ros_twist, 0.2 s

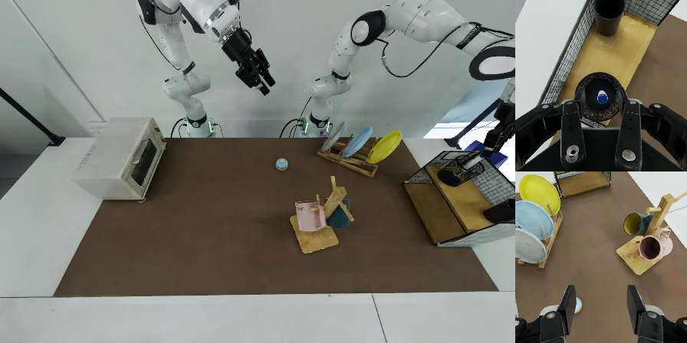R 456 10 488, 27 65 -71, 92 -39 -1, 50. L 585 767 330, 34 15 -93, 42 -91 0, 42. Camera 1009 -38 799, -60 2 -80, 2 100 1

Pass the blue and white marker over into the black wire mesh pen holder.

right_twist: {linear: {x: 0.000, y: 0.000, z: 0.000}, angular: {x: 0.00, y: 0.00, z: 0.00}}
right_gripper: {position: 0.050}
left_twist: {linear: {x: -0.019, y: -0.022, z: 0.104}, angular: {x: 0.00, y: 0.00, z: 0.00}}
left_gripper: {position: 0.042}
